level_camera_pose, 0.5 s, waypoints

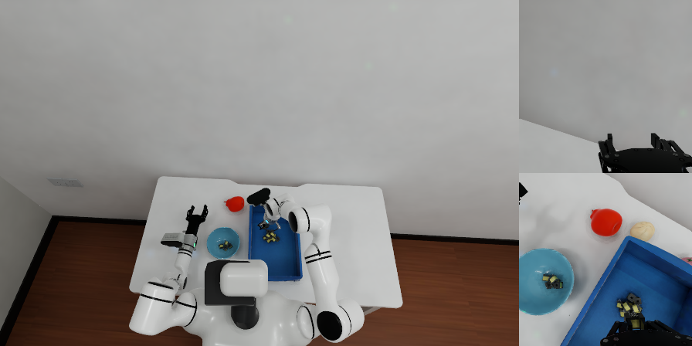R 40 1247 521, -10 98 18, 85 -1 53, 14. L -264 1263 610, 15 6 99, 92 -36 -12, 62. Camera 1417, 1 84 54, 100 -1 0
R510812380490598518585499553014 L434816402515506599592464488062

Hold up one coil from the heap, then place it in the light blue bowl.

R502788375493599510589502545000
